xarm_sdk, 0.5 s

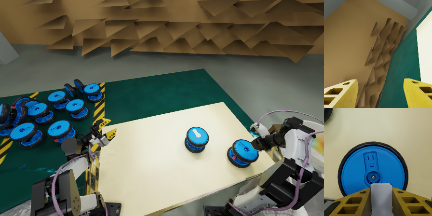R 303 -487 191, 36 16 -92, 50 -87 4, 22. L 317 277 283, 64 -76 13, -30 -40 -87, 52. Camera -71 19 842, 68 1 -73, 3 -100 2
right.set_servo_cartesian([303.3, -486.8, 190.6, 177.5, -23.0, 30.8])
right.set_gripper_position(199)
left.set_servo_cartesian([316.6, 277.3, 283.4, -81.3, -28.8, -144.2])
left.set_gripper_position(473)

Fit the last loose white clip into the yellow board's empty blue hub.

right.set_servo_cartesian([301.0, -483.3, 180.8, 180.5, -22.3, 29.6])
right.set_gripper_position(154)
left.set_servo_cartesian([316.0, 277.0, 284.5, -81.3, -28.5, -144.2])
